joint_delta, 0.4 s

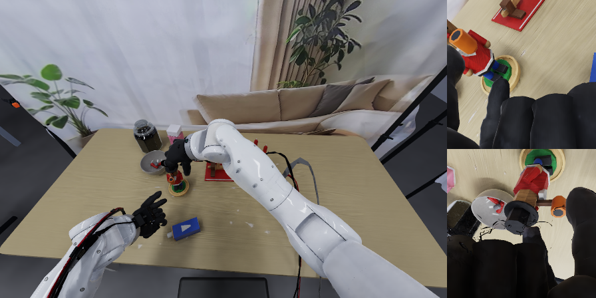R joints -49 -86 44 -86 -65 -37 47, 449 138 215, -21 16 -97, -59 -81 0, 37, tips 5 -124 206, 16 -164 197, -4 -128 129, 4 -129 100, 23 -132 101. L joints 118 -66 -89 -131 -89 36 63, 365 206 150, 94 -33 1, 0 -3 -100, 36, tips -20 137 197, -7 176 190, -21 138 96, -6 135 87, 11 128 81. Camera 90 -17 708, 67 1 -74, 1 -100 -1

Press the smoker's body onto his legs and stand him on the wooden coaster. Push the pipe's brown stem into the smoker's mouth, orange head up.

R477528508447513503516504t500500500i500500500 L500500500500500500500503t500500500i500500500l500500500
